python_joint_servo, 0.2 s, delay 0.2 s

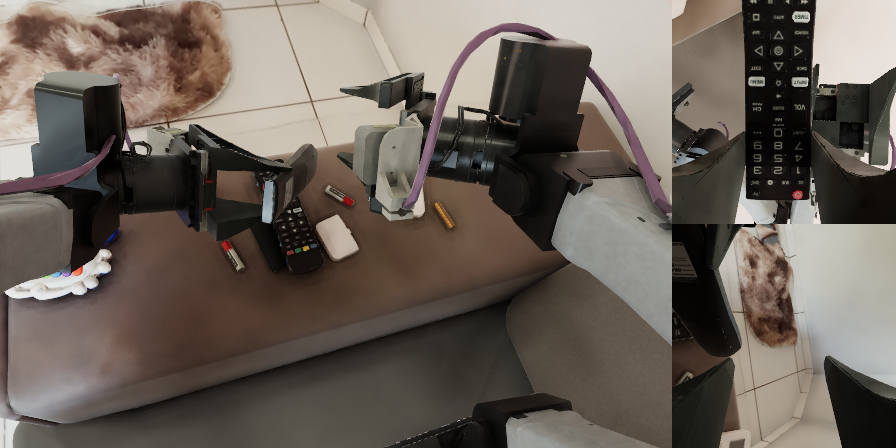R joints -9 72 41 -5 -56 -87, 353 -160 183, 57 75 -33, 61 -12 78, 67. L joints -21 109 57 15 61 -93, 316 -72 145, 4 -96 -29, 61 -21 77, 46. Camera 68 5 578, 39 -26 -88, -30 -94 15
right.servo_j([-0.151, 1.258, 0.713, -0.086, -0.982, -1.518])
right.gripper.move(0.067)
left.servo_j([-0.374, 1.900, 0.990, 0.259, 1.066, -1.622])
left.gripper.move(0.046)

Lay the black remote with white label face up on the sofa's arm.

right.servo_j([0.031, 1.240, 0.705, -0.117, -0.584, -1.072])
right.gripper.move(0.068)
left.servo_j([-0.317, 1.748, 1.066, -0.193, 0.972, -0.949])
left.gripper.move(0.030)
